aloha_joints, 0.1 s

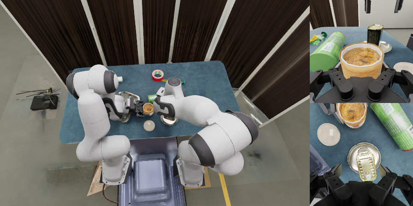R joints 0 -19 28 -162 16 145 -92, 326 -91 144, 0 1 -100, 87 -48 0, 85. L joints 11 31 -8 -144 -89 110 130, 374 48 36, 8 -96 -28, -100 -8 0, 81. Camera -185 11 1161, 48 -1 -88, 3 -100 2
[0.188, 0.549, -0.134, -2.512, -1.548, 1.925, 2.265, 0.96, -0.001, -0.325, 0.497, -2.824, 0.276, 2.523, -1.600, 1.00]

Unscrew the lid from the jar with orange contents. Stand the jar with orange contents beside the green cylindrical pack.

[0.176, 0.560, -0.133, -2.497, -1.546, 1.952, 2.259, 0.78, 0.003, -0.328, 0.466, -2.834, 0.250, 2.526, -1.709, 1.00]
